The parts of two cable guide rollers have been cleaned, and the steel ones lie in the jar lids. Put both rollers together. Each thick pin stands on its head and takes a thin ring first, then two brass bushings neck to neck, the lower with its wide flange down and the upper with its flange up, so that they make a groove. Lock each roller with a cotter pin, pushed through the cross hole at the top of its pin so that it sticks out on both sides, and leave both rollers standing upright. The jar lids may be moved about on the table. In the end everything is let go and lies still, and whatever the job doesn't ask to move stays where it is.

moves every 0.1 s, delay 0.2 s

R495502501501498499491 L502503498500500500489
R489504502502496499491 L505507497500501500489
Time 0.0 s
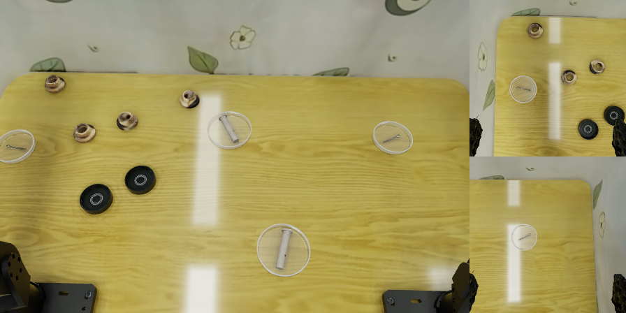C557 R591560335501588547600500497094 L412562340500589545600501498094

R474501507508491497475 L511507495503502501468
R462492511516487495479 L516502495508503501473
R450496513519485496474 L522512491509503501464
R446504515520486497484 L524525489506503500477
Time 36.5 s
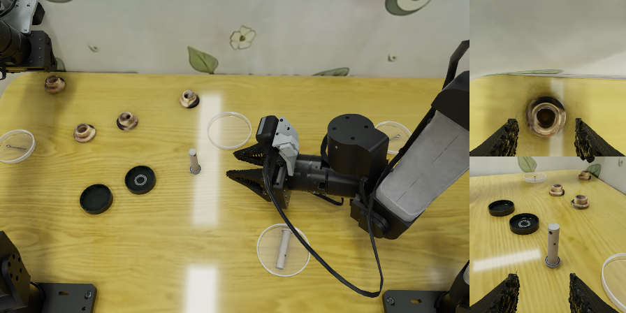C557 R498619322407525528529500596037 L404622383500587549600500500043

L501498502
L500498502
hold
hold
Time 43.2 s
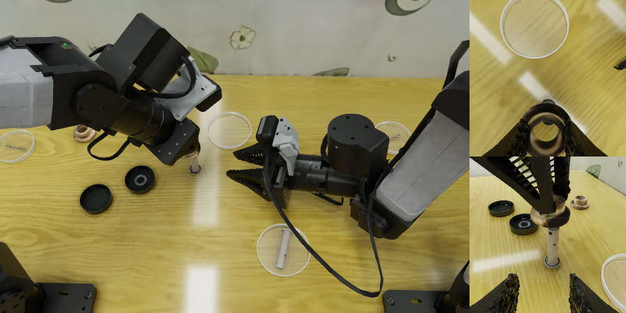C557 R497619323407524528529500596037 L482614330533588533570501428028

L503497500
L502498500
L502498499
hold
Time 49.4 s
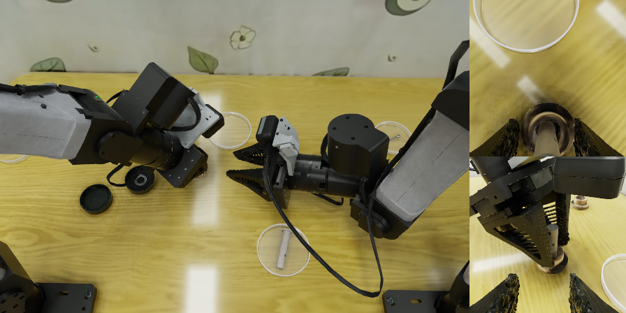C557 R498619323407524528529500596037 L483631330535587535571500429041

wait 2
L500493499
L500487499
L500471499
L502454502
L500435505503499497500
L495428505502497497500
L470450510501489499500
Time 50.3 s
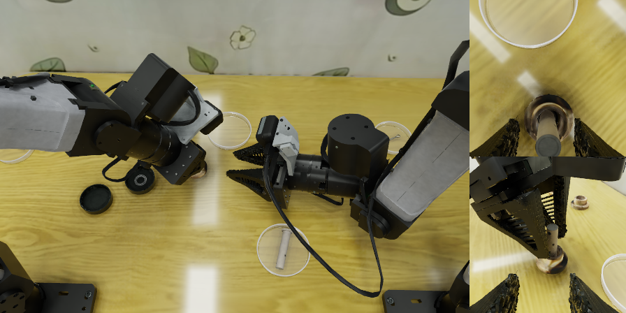C557 R498619323407524528529500596037 L483623330535587535571500429041

L449473516500482500500
L431497517498477501505
L428508516497475501505
L429512514497475501500
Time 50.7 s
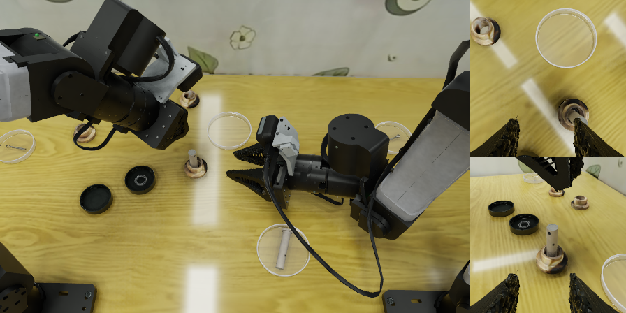C557 R498619323407524528529500596037 L470610338530585543582500442043

L433508517499475500500
L435504520501475499500
L437502522503475499500
L444505523504477499500
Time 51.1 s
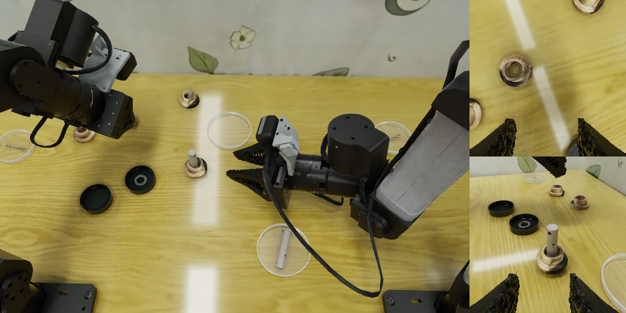C557 R498619323407524528529500596037 L445616344514588545596500471046

L450509524504480499500
L469514518503488499500
L486515512504494499500
L499507509505499499500
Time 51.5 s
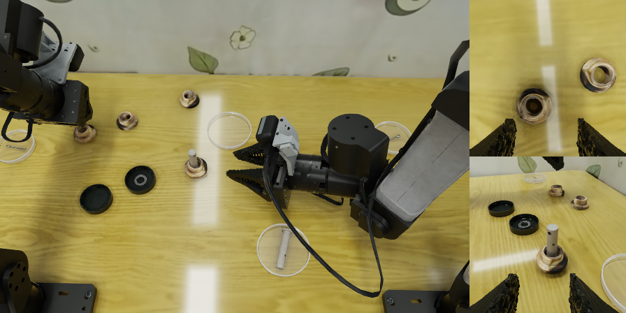C557 R498619323407524528529500596037 L427620349502589546600500494046

L503501508505500499500
L504495509505500499500
L503496507505500500500
L503496506504500500500
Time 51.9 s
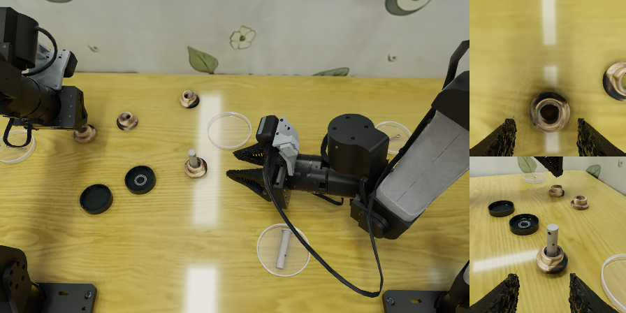C557 R498619323407524528529500596037 L426623350502588547600500496046

L503497505503500500500
L502496505
L502497503
L501498502
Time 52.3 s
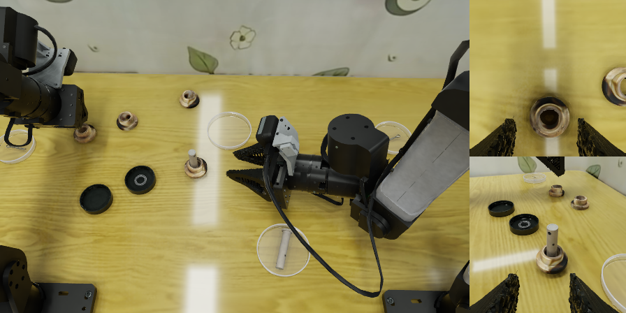C557 R498619323407524528529500596037 L426622351502587549600500495046

L500498501
hold
hold
hold
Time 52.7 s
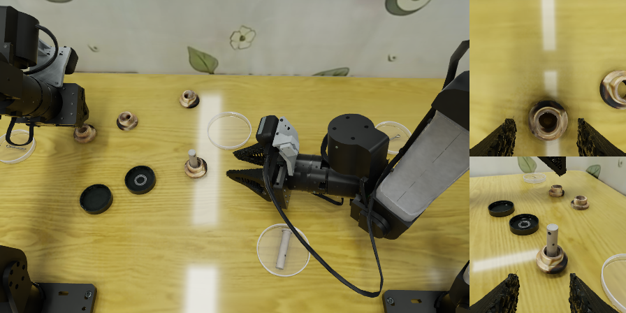C557 R498619323407524528529500596037 L427622351502587550600501495046

L500506500
L501512499
L501522498
L501529498
L500527500
L500520503
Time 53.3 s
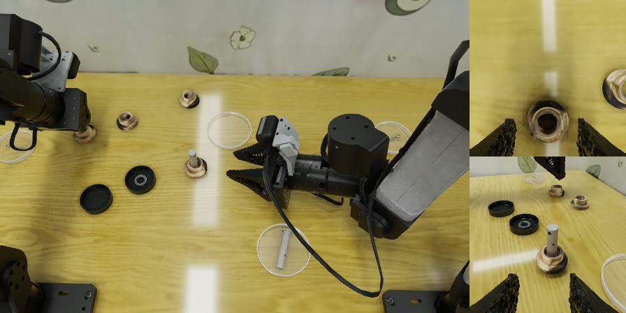C557 R498619323407524528529500596037 L427627350502587549600500495046

L500510505
L500505504
L500503502
L500504499
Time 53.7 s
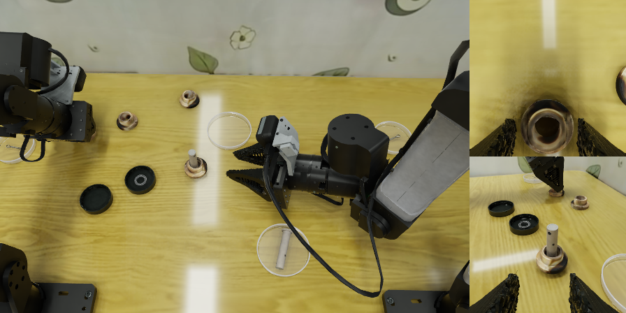C557 R498619323407524528529500596037 L427631351502587550600500495046

L500505498
L500505497
L500503498
hold
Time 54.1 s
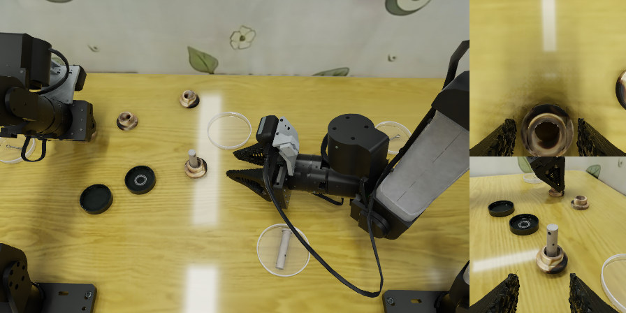C557 R498619323407524528529500596037 L427632351502586550600500495046

hold
hold
R497496503495503501500 L500500500500500500460
R495491506489505503500 L500500501500500500460
R488483513474511507513 L499500501500500500472
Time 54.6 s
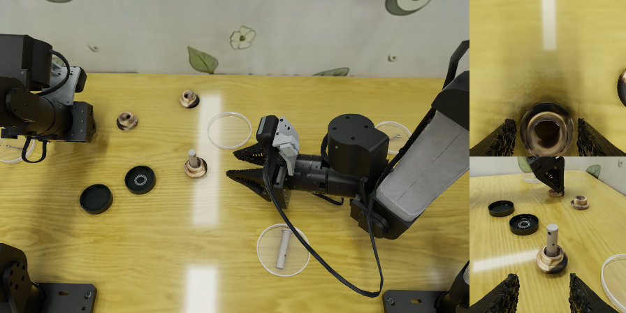C557 R498619323407524528529501596037 L427632351502587550600500496028

R483478521461516511513 L500499501500500500472
R477476526450521515513 L500499501500500500473
R477480526443523516507
R478485526438524517506
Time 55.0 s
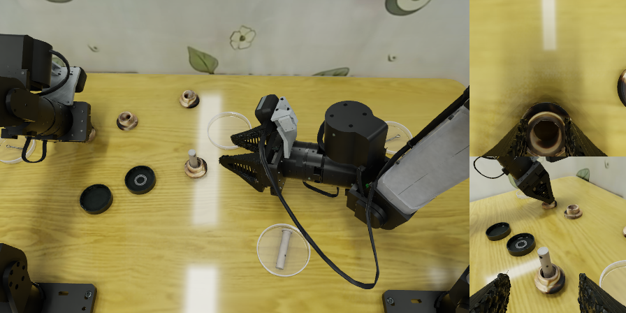C557 R494611328408521533538527588052 L427632351502587550600500496028

R479486527437526519500
R479485527438527521500 L500493501
R479485526439528523500 L500486501
R479483526441528524500 L500472500
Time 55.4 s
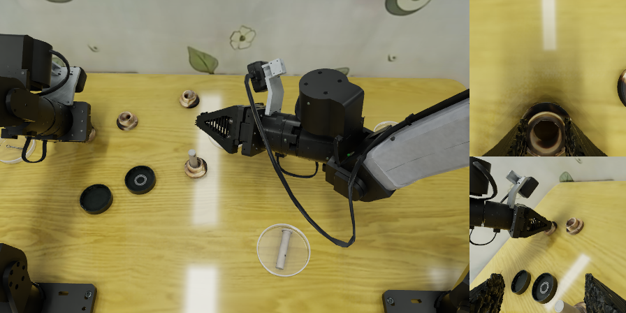C557 R486604337412524541544575549057 L427632351502587550600500496028

R480482526444528525500 L500458501500499499490
R485488521454523520500 L509451502498494488490
R489496515463518515500 L517453501496489477490
R494507507475511508500 L525466495490486468490
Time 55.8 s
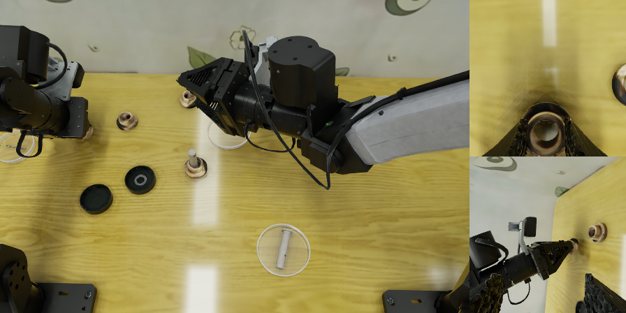C557 R480595344417525550526596496057 L427625352502587549600499497028

R495510503484507503500 L529476490486485463490
R495510500490504500500 L531478489484483461490
R494508500494502499500 L533479491483483460490
R494505500496501499500 L535478492482483460490
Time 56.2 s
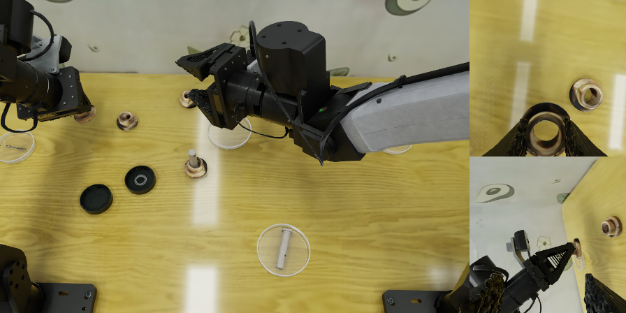C557 R480596346420528552518596476057 L433618352519588543595472514028

R493504500497501499500 L534476492481483460490
R494505500 L534474493480484460490
R497506500 L534472494478484460490
R500506501 L534471494476485460490
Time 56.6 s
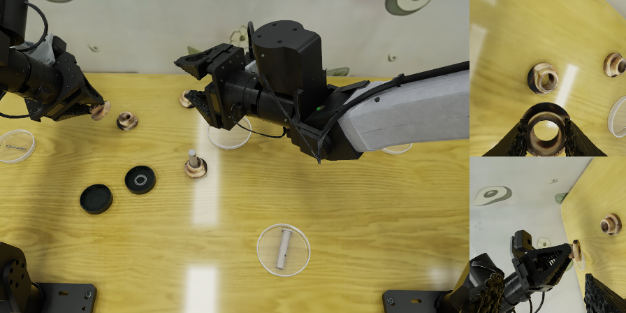C557 R478595346420529552517595474057 L441614351542584534577447537028

R500503501 L534470493475486460490
L534469492474487460490
L534468492473488460490
L533466493472490461490
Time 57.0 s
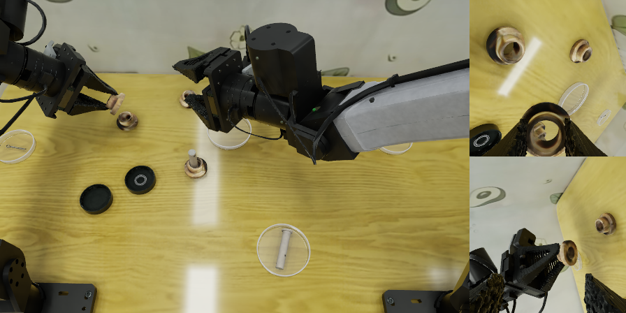C557 R478597346421531552519594473057 L449611350562574525550438560028

L532464494470491461490
L532463494469493462490
L532462493468494462490
L528468492471496466490
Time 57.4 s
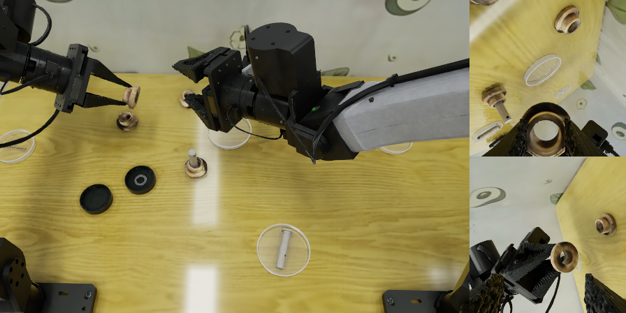C557 R478597346421531552519594473057 L457607350580558516523445581028

L525474493475498470490
L518477495484500477490
L512480496491500483490
L508480496496501487490
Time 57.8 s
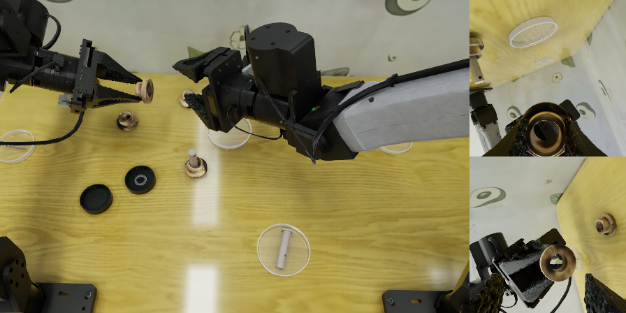C557 R478597346421531552519594473057 L463604348591542508508465593028

L506482496497501489490
L506484494498502490490
L505485494498502491490
L505486495499502492490
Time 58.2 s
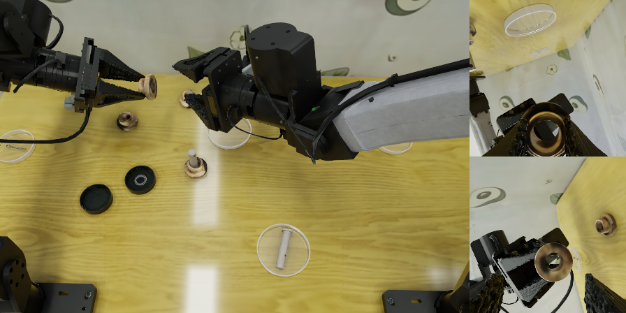C557 R478597346421531552519594473057 L464603349592538508505467594028

L504489496499502494490
L503492496499501495490
L501494497
L501497498
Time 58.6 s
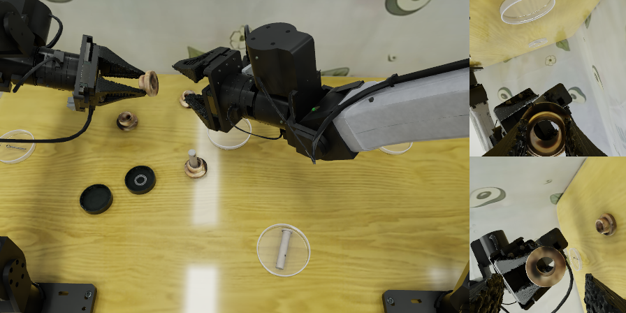C557 R478597346421531552519594473057 L465600348594532507504466594028

L500499498
hold
hold
hold
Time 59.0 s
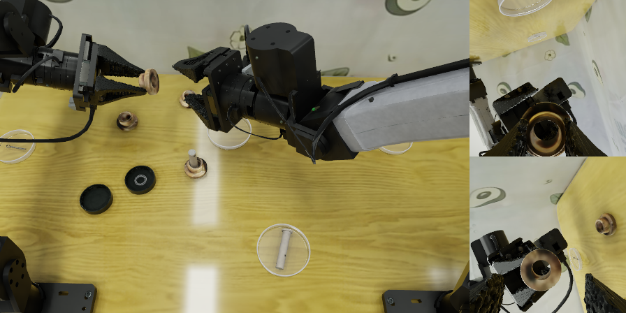C557 R478597346421531552519594473057 L465599348595531507504467594028

hold
R495499501
R491500502500499501500
R483502504500498502500
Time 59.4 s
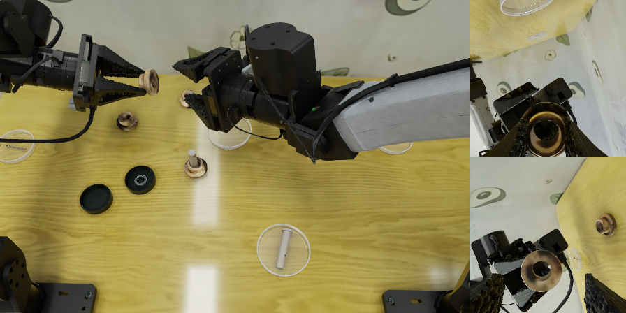C557 R478597346421531552519594473057 L465599348595531507504467594028

R477503504500497502500
R476502503501497503500
R478499501501498503500
R483497499501499503500
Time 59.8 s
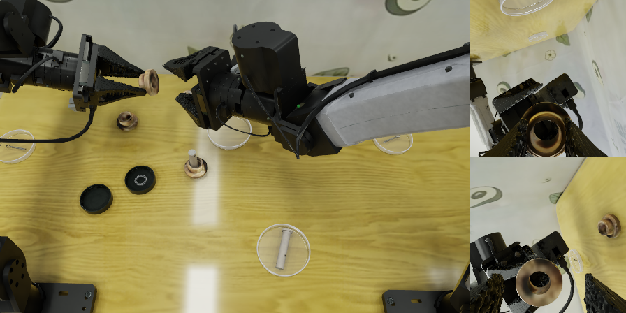C557 R472600349420531551519594472057 L465599348595531507504467594028

R485496499
R491496500
R496497501
R499498502
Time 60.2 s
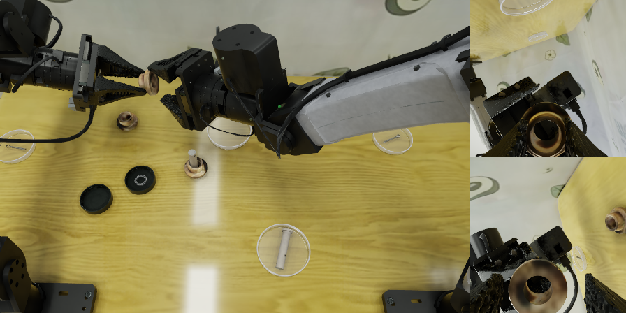C557 R467600348418530549518594472057 L465599348595531507504467594028

R500497502
R500497501
R500497501
R500497501
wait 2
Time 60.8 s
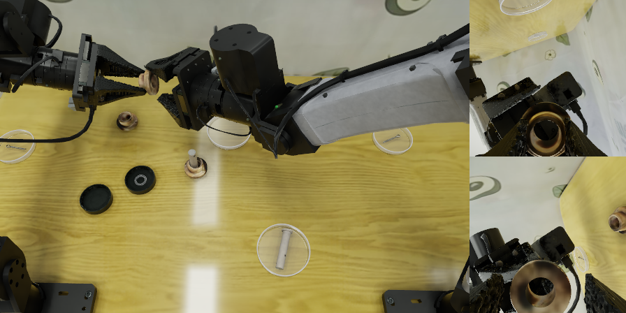C557 R467599348419529550517595473057 L465599348595531507504467594028

hold
hold
hold
R500501499500500500460
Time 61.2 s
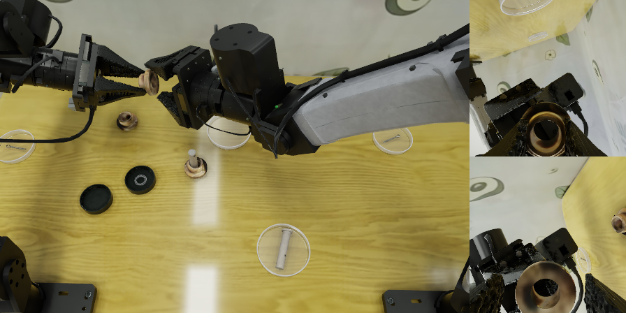C557 R467599349419529551517595473057 L465599348595531507504467594028

R500501500500500500460
R500500500500500500461
R500500500500500500461
R500500500500500500461
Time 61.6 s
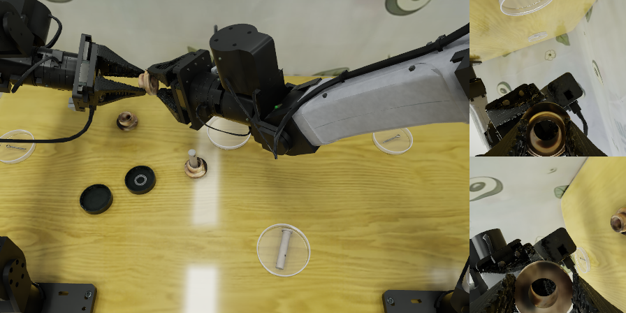C557 R467599348419529551517595473040 L465599348595531507504467594028

hold
L500500500500500501514
L500500500500500501513
L500500500500500501511
hold
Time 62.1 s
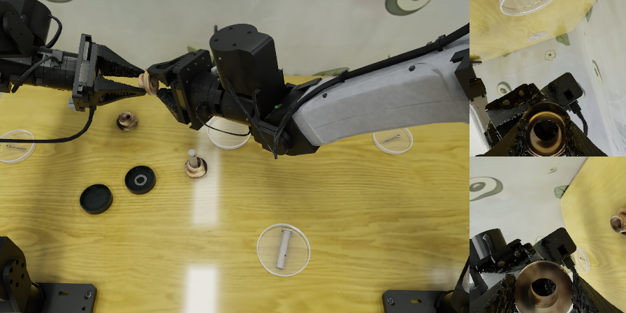C557 R467599348419529551517595473040 L465599348595531507504467594040

hold
hold
hold
hold
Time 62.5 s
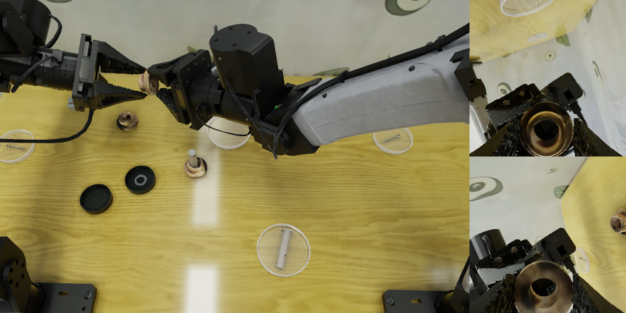C557 R467599348419529551517595473040 L465599348595531507504467594040

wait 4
L494500502
L489501502
R507499499501500499490 L476503504
R513498498502499498490 L464507507
R515500494507495488490 L465510505
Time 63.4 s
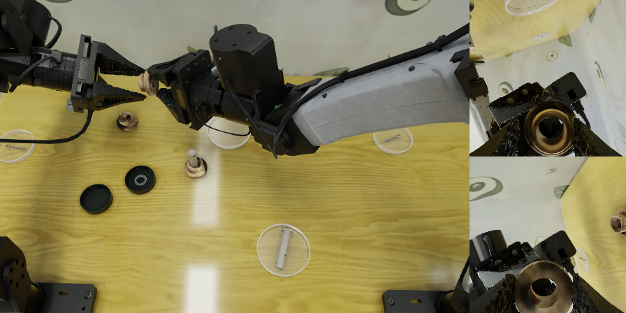C557 R467599348419529551517595473040 L463598347595532506505467594040

R517501490513491478490 L474511499
R515498486518487471490 L487507494499503499500
R514496485520484467490 L493505496
R512495487521482466490 L495505499
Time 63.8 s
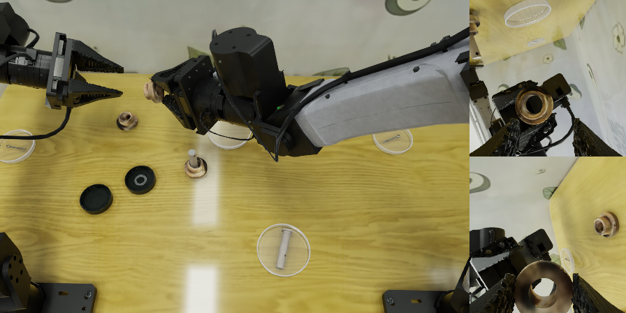C557 R470603346421538549532593481040 L454600349594532507504466594040

R511496486521480465490 L496506501
R511497483520478465490 L496506503
R513499482519477465490 L495506503
R514498482518476465490 L496505502
